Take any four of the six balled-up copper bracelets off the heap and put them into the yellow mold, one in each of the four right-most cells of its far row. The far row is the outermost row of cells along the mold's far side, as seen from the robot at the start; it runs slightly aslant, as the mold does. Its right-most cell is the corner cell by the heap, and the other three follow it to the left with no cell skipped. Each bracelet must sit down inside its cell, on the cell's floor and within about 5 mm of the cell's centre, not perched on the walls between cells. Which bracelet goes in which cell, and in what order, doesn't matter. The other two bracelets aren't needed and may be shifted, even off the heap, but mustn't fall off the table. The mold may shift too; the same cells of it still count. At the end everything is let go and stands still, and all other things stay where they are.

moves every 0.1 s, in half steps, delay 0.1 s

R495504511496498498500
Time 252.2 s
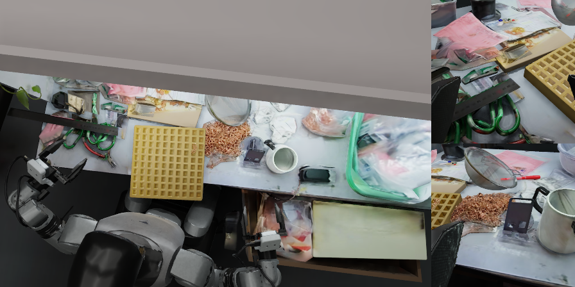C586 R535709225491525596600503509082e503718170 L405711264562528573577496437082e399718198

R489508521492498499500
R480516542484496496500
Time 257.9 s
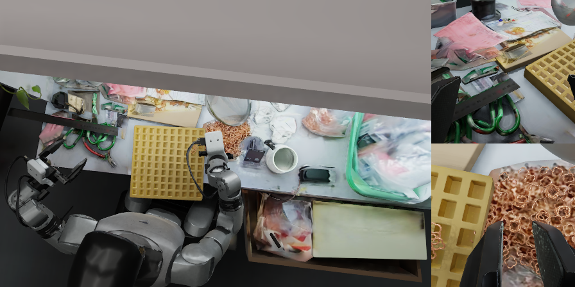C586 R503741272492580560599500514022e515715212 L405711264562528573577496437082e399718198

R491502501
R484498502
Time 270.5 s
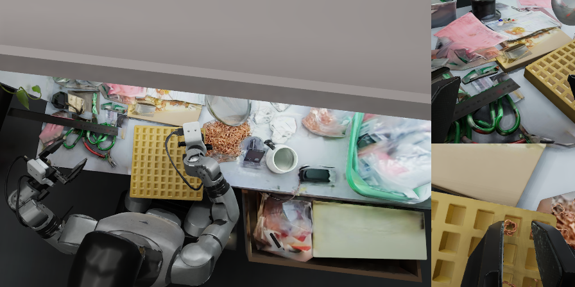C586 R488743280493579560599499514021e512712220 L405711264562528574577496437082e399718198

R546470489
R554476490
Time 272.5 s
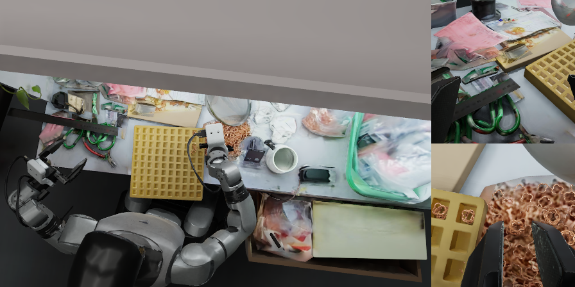C586 R503745278491579560599500514021e523707214 L405711264562528574577496437082e399718198

R502508501
R501502503500500500485
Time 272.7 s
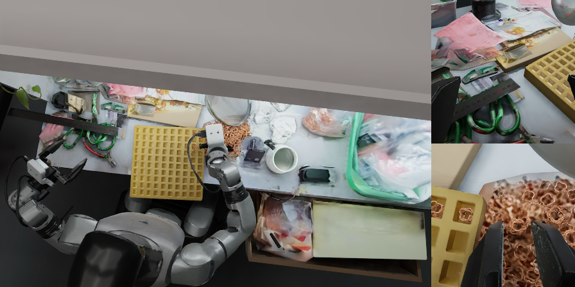C586 R503746278491579560599500514021e523708214 L405711264562528574577496437082e399718198

R500502500500500500485
R500500500500500500493
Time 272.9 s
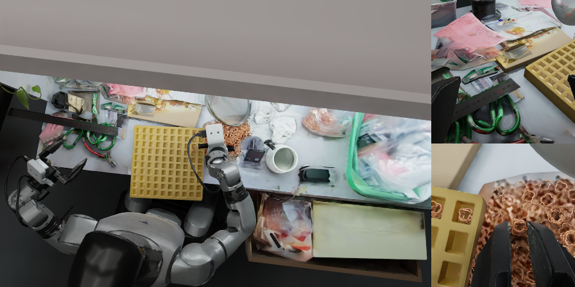C586 R503746278491579560599500514012e523708214 L405711264562528574577496437082e399718198

hold
hold
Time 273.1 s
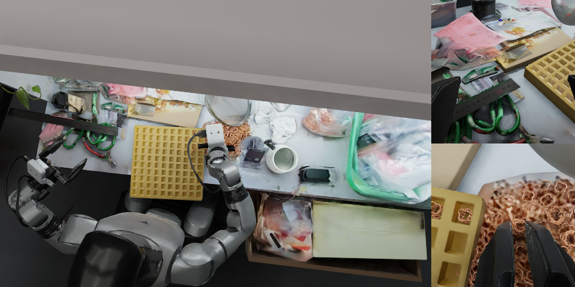C586 R504746278491579560599500514011e523708214 L405711264562528574577496437082e399718198

hold
R496488498
R493474497
R470462500
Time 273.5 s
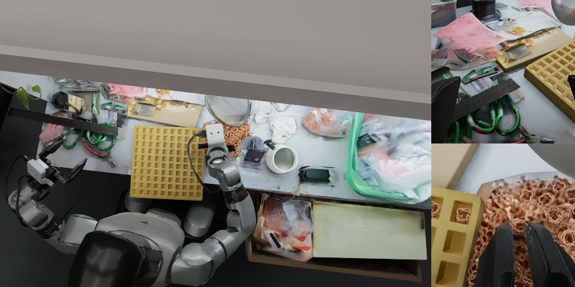C586 R504746278492580560599499514011e522708214 L405711264562528574577496437082e399718198

R445456502
R422468504
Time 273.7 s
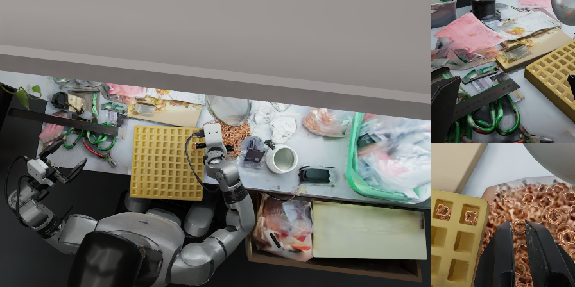C586 R501743278493579560599499513011e521708216 L405711264562528574577496437082e399718198

R417480506
R418494509
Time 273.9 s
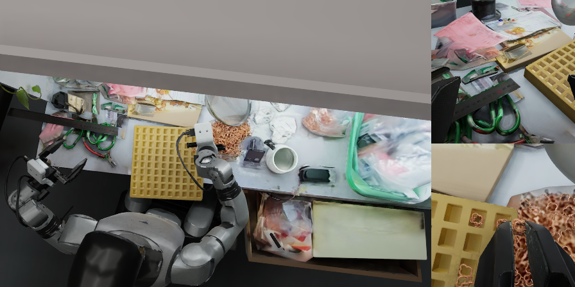C586 R494740279492579561599500514011e517710219 L405711264562528574577496437082e399718198

R425508507
R446518503
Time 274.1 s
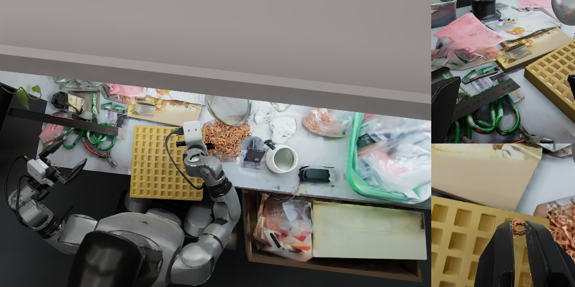C586 R486739280491579561599500514011e512711221 L405711264562528574577496437082e399718198

R465522505
R488522503
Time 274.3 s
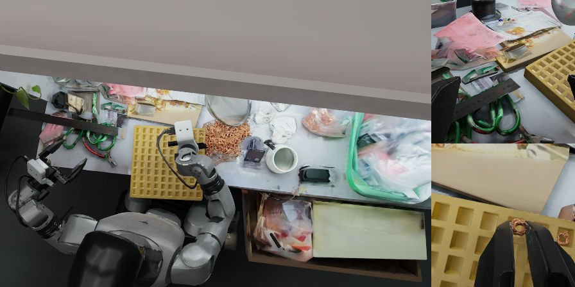C586 R481741280490579560599501515011e509712222 L405711264562528574577496437082e399718198

R494522499
R501516498
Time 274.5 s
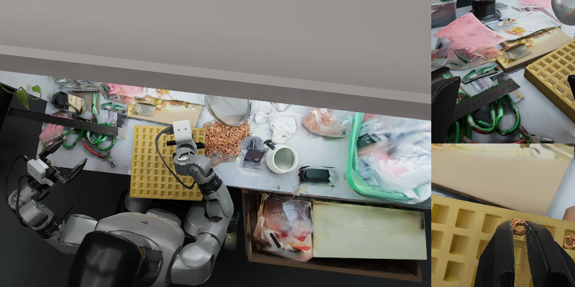C586 R480743281491579560599500514011e508712222 L405711264562528574577496437082e399718198

R504512500
R502508501
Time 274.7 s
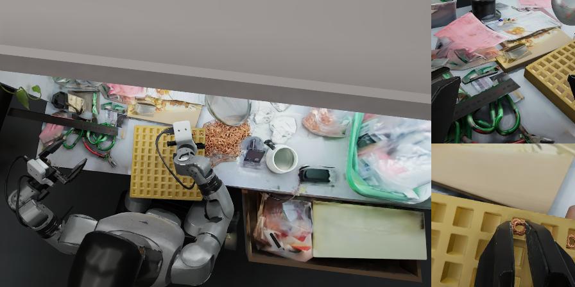C586 R481744280491579560599500514011e508713222 L405711264562528574577496437082e399718198

R500506500
hold
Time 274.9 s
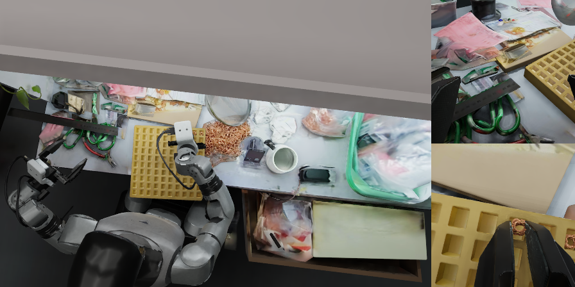C586 R481745281491579560599500514011e509713222 L405711264562528574577496437082e399718198

hold
hold
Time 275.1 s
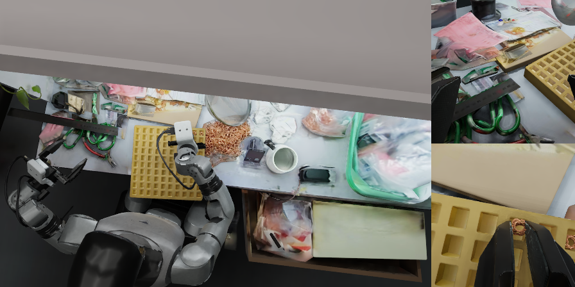C586 R481745281491579560599500514011e509713222 L405711264562528574577496437082e399718198

hold
R499500497
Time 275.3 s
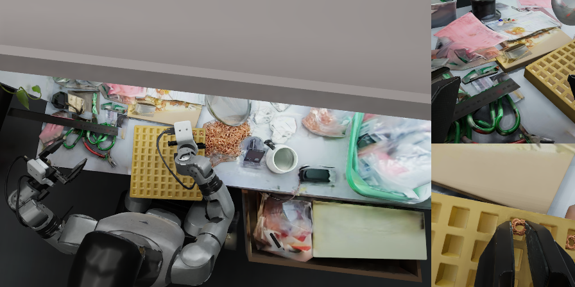C586 R481745281491579560599500514011e509713222 L405711264562528574577496437082e399718198

R500500496
R500498496
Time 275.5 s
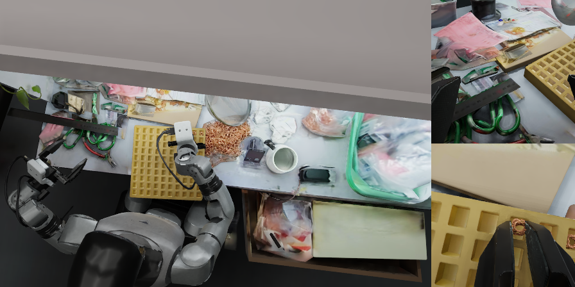C586 R481745280491579560599500514011e509713222 L405711264562528574577496437082e399718198

R499498497
hold
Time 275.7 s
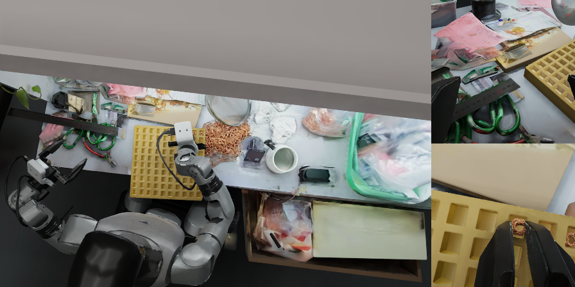C586 R481745280492579560599500514011e509713221 L405711264562528574577496437082e399718198

hold
R496498498
R496498498
hold
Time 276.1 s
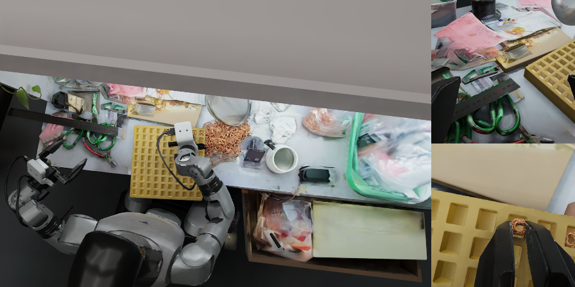C586 R481745280492579560599500514011e509713221 L405711264562528574577496437082e399718198

hold
hold
R498498499500500500514
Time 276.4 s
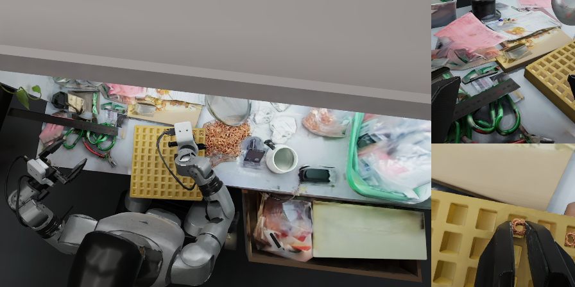C586 R481745280492579561599499514011e509713221 L405711264562528574577496437082e399718198

R498498499500500500511
R498500499500500500507
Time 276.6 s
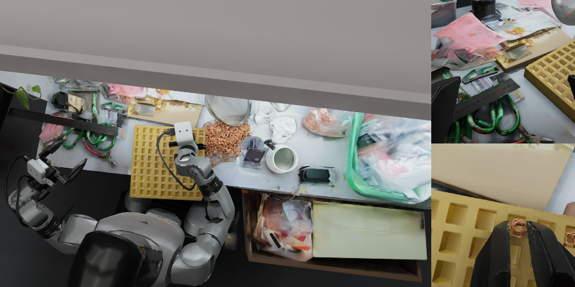C586 R481745280492579561599499514018e509713221 L405711264562528574577496437082e399718198

hold
hold
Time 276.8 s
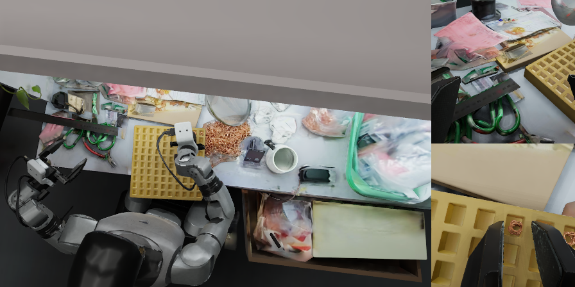C586 R482745280493579561599499514021e509713221 L405711264562528574577496437082e399718198

hold
R505488498499498502500
R515478496499496502500
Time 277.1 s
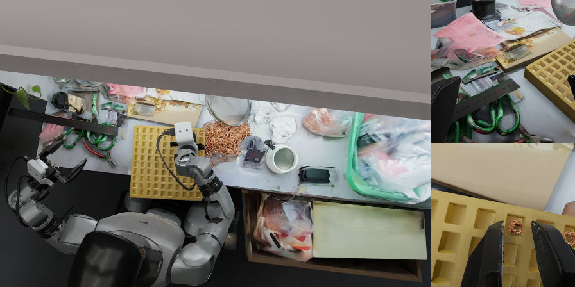C586 R482745280493579561599499514021e509713221 L405711264562528574577496437082e399718198

R541470491499492502500
R563468490500490500500
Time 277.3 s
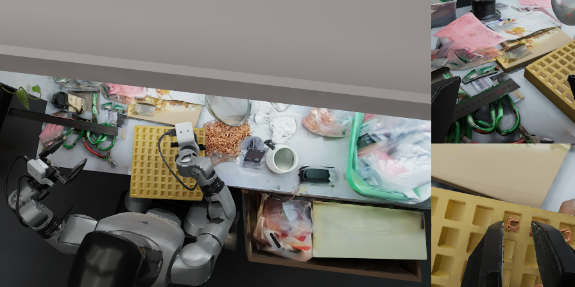C586 R483743279492580560599499515021e511712221 L405711264562528574577496437082e399718198

R579472488501488503500
R583476488500486504500
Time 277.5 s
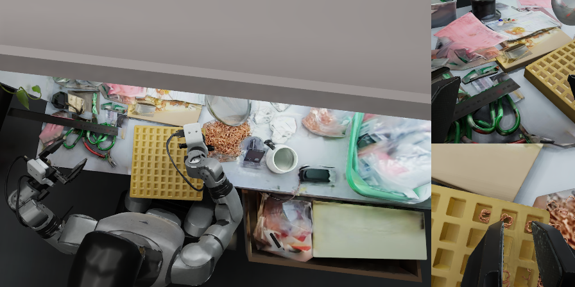C586 R490741278491580559598498518021e516710219 L405711264562528574577496437082e399718198

R593482490501486503500
R599488492502488501500
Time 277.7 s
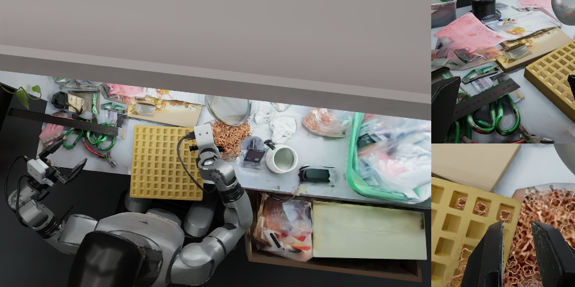C586 R498740276487580558597500522021e522706216 L405711264562528574577496437082e399718198

R595494497502490501500
R587496500504490502500
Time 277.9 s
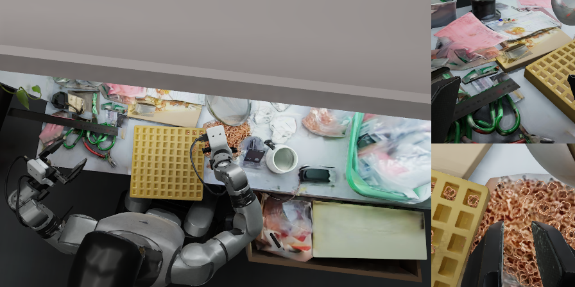C586 R507739275484580557597500526021e528702213 L405711264562528574577496437082e399718198

R571502506502492501500
R555502513504494500500
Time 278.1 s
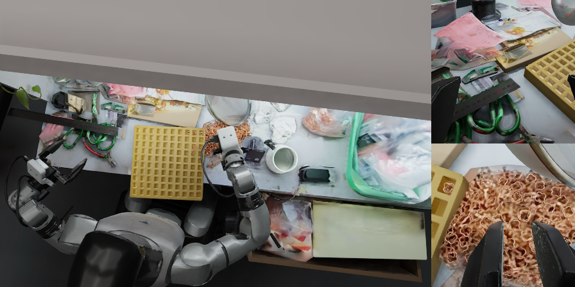C586 R513739275481580557596501529021e531698210 L405711264562528574577496437082e399718198

R534508512
R522508509
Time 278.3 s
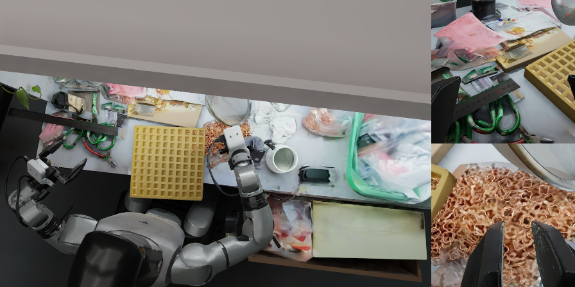C586 R516740275479580556595502532021e532697209 L405711264562528574577496437082e399718198

R512506507
R508508506
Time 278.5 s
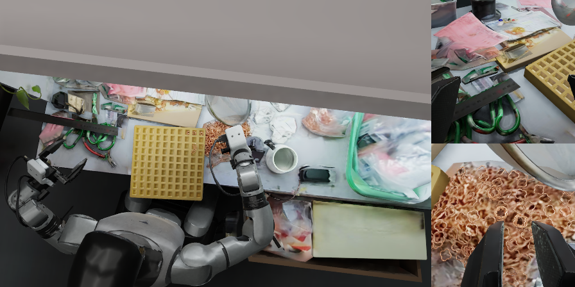C586 R517741276479580557595502532021e532697209 L405711264562528574577496437082e399718198

R511504505
R513500505
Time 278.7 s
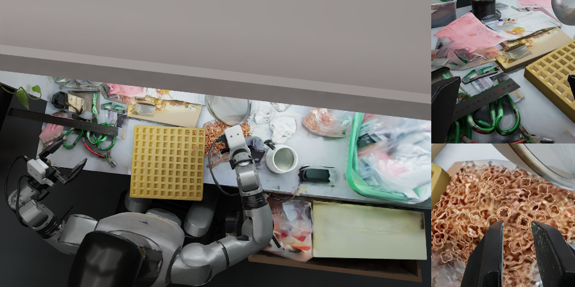C586 R517742276479580557595502533021e532697209 L405711264562528574577496437082e399718198

R514496504
R514496504
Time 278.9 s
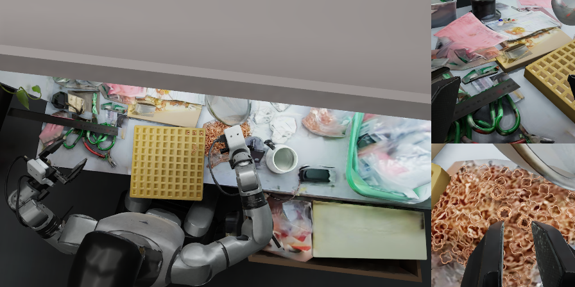C586 R517743276479580557595502532021e532697210 L405711264562528574577496437082e399718198

R514496504
R514494504
R514494504
R513494505
R513494505
R514494504
R514494504
R513494505
R513494505
R513494505
R514494504
R514494504
R511494505
R511494505
R511494505
R511494505
R511494505
R509494504
R509494504
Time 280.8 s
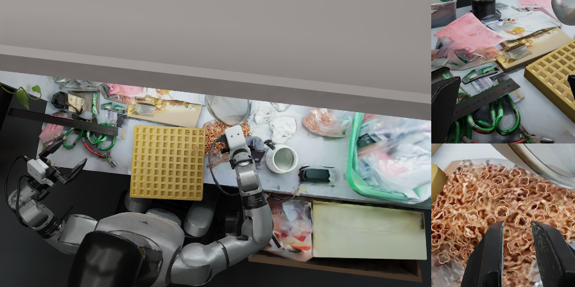C586 R517743276480580557595502532021e532697209 L405711264562528574577496437082e399718198

R507494503
R507496503
R512502503
R514510502
R514516502
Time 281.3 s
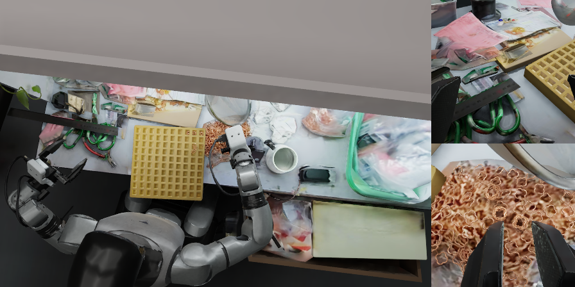C586 R518743276480579557595501531021e532698209 L405711264562528574577496437082e399718198

R511520500
R506514502
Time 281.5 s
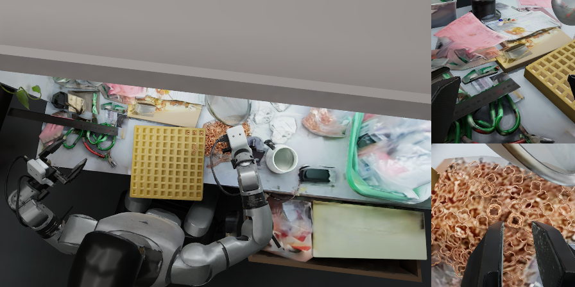C586 R519744276480579558595501531021e531698209 L405711264562528574577496437082e399718198

R503510503
R501504509
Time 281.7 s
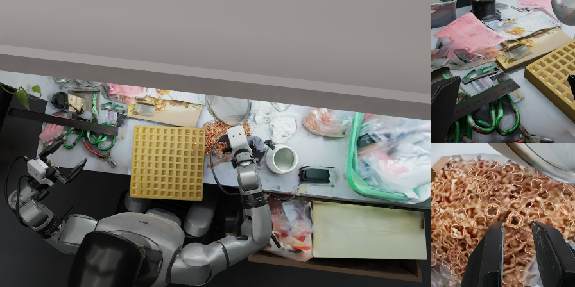C586 R519746276480579558595501531021e531698209 L405711264562528574577496437082e399718198

R500500515
R502498512500502500485
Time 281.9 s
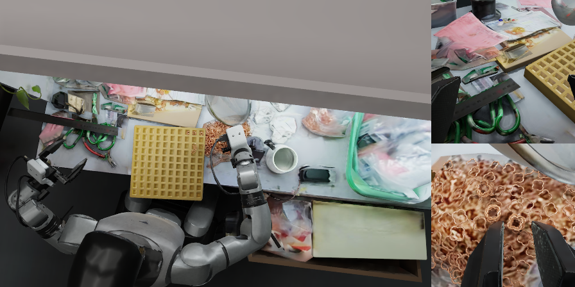C586 R518746277480579558595501531021e531699210 L405711264562528574577496437082e399718198

R505500504498502499485
R504500500498502499493
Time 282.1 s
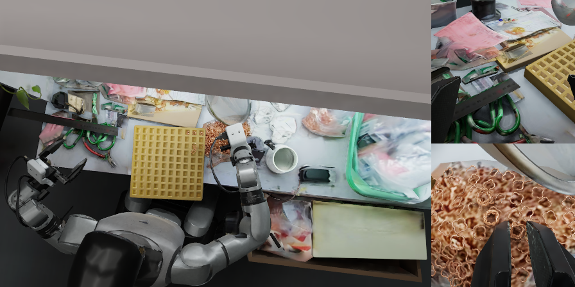C586 R518746278480579558595501531012e530699211 L405711264562528574577496437082e399718198

R504500502
hold
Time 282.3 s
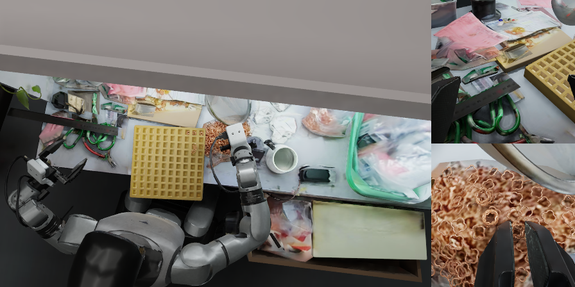C586 R518746278480579557595501531011e530699211 L405711264562528574577496437082e399718198

hold
R494486498
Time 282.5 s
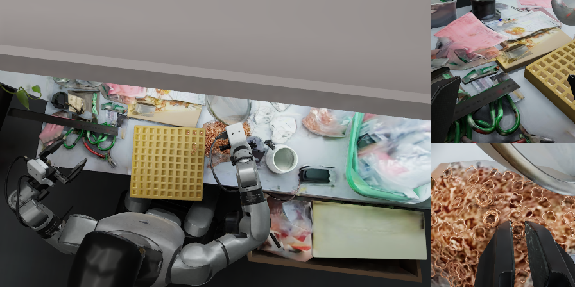C586 R518746278480579557595501531011e530699211 L405711264562528574577496437082e399718198

R486472496500504500490
R452462499500506500490
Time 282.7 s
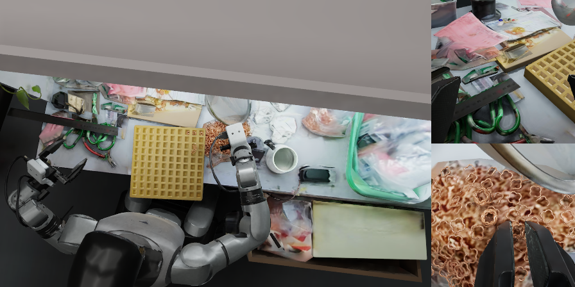C586 R518745278482580557595500530011e530699211 L405711264562528574577496437082e399718198

R424460505502510501490
R396470504501510503490
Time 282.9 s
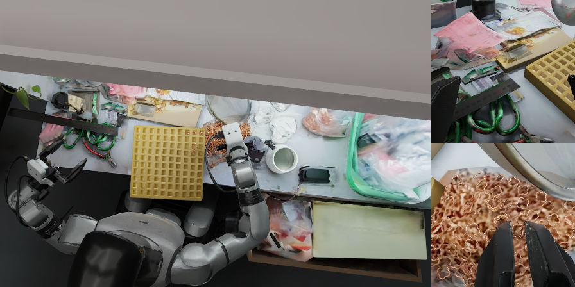C586 R514743278484580558596499528011e529700213 L405711264562528574577496437082e399718198

R389476505501512503490
R386486503500512500490
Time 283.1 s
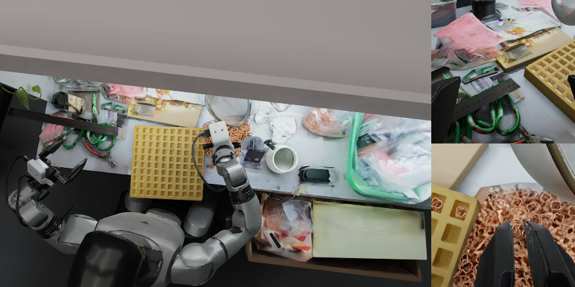C586 R503740279485579559597500525010e524704216 L405711264562528574577496437082e399718198

R388494502498512499490
R396502504499512497490
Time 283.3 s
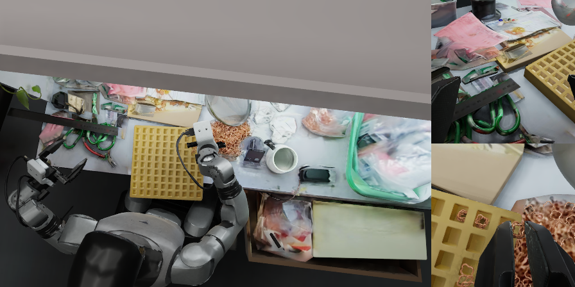C586 R492739280487579560598501521010e516709220 L405711264562528574577496437082e399718198

R406510506499512497490
R429516504499510497490
